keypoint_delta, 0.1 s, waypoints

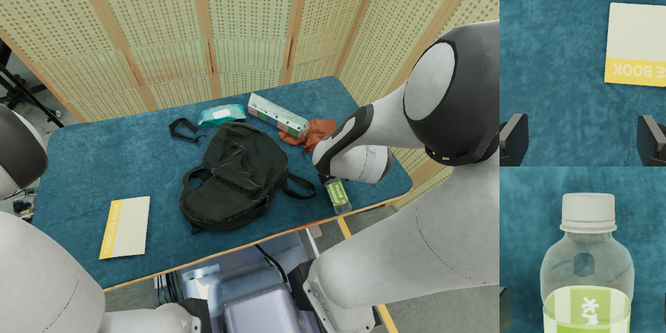R 311 757 394, 0 100 -1, 98 1 19, 85. L -613 520 344, 42 90 9, 21 0 -98, 62. Camera 808, 0 86 51, 100 0 0

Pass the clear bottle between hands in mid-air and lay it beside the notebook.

R500518504500500500500500500 L499501500501499501501499501
